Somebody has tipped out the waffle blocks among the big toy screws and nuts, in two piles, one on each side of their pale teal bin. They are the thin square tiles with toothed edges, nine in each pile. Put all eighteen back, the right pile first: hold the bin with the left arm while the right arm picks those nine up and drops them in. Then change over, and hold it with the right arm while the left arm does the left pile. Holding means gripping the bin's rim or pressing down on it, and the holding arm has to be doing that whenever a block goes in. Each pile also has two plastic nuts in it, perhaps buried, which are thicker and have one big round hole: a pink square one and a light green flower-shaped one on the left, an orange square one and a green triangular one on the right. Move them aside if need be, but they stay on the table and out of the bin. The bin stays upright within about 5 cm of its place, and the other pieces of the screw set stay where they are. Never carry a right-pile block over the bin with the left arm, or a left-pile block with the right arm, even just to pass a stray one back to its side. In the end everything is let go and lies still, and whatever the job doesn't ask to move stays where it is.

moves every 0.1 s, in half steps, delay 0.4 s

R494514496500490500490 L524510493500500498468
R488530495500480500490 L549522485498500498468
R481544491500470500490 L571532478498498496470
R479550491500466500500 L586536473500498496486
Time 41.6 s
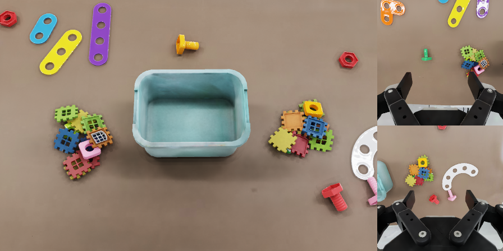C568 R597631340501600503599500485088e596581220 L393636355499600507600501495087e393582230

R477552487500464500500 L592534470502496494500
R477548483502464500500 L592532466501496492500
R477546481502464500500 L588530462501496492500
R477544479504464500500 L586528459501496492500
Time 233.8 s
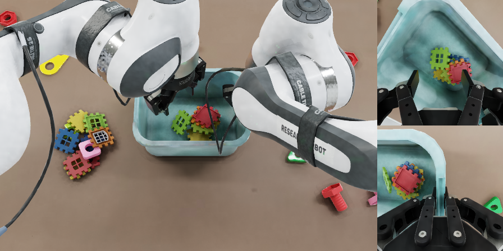C568 R530694336488599500599512500014e585586235 L492685337502600499575499566069e414590250

L389496463502482498500
L390494465502482496500
L388492465504482496500
L390492465504484496500
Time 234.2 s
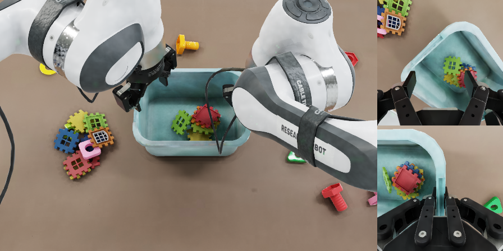C568 R530694336488599500599512500014e585586235 L478679336502600499567499574077e408586241

L390492465504484496500
L390492465504484496500
L394494465504484496500
L394494467504484496500
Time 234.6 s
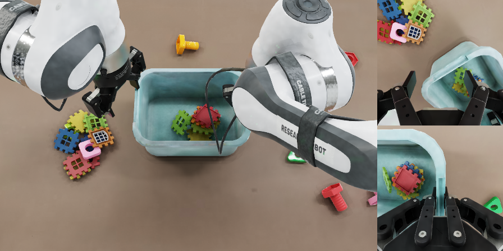C568 R530694336488599500599512500014e585586235 L463679334503600498560500580077e403583234

L396494466504484496500
L402494466504484496500
L426496469504488496500
L436496470504490498500
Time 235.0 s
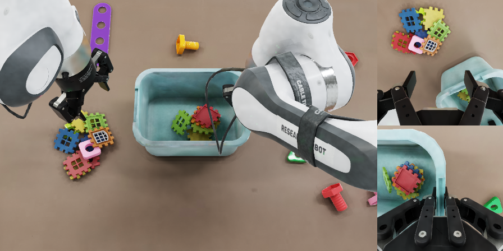C568 R530694336488599500599512500014e585586235 L449678332505600498552499585077e399582227

L446498473504492498500
L450498475504492498500
L452498477504494498500
L456498477504496498500
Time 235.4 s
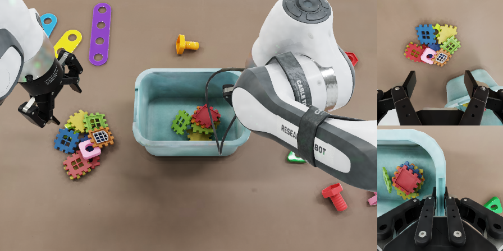C568 R530694336488599500599512500014e585586235 L436677330507600498545499589077e395581221

L462496476504496498500
L467496478
L469496478504496498500
L469496478
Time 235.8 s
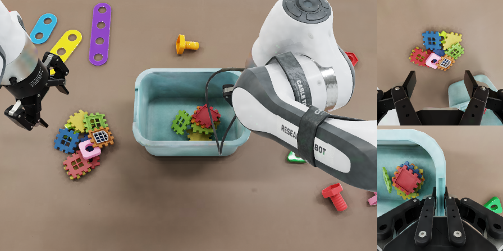C568 R530694336488599500599512500014e585586235 L430677329508600498542499591077e394581218

L471498478
L477498477
L483498479
L487498479
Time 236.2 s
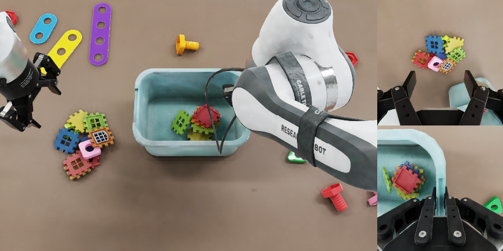C568 R529694336488599500599512500014e585586235 L427677328508600498540499592077e394581216

L487496481
L487496481
L489496483
L493498488
